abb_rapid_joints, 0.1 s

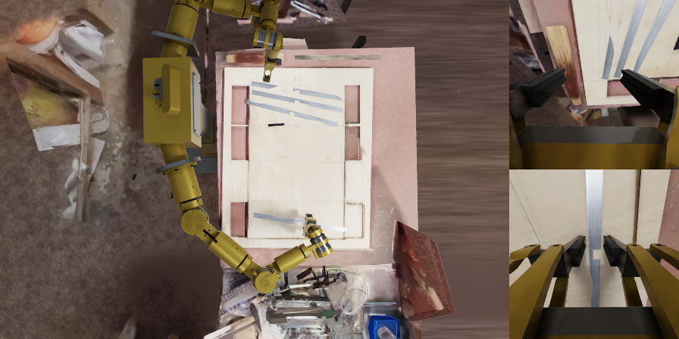R joints -6 33 -2 -68 88 81 38, 488 -507 36, 2 0 -100, -19 -98 0, 32. L joints 17 81 -35 -100 -84 124 -95, 310 223 136, -11 0 -99, -11 -99 1, 91. Camera 278 -312 2025, -2 4 -100, 100 -2 -2
T_ROB_R: MoveAbsJ [-6.0,33.3,-2.4,-67.6,88.0,81.4,37.6], vmax, fine, tool0;
T_ROB_R: g_MoveTo 31.7;
T_ROB_L: MoveAbsJ [17.1,80.9,-35.3,-99.8,-83.9,124.3,-94.8], vmax, fine, tool0;
T_ROB_L: g_MoveTo 90.6;

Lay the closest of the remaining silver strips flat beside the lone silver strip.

T_ROB_R: MoveAbsJ [-4.2,33.3,-2.2,-68.1,88.2,83.5,37.8], vmax, fine, tool0;
T_ROB_R: g_MoveTo 36.9;
T_ROB_L: g_MoveTo 91.0;
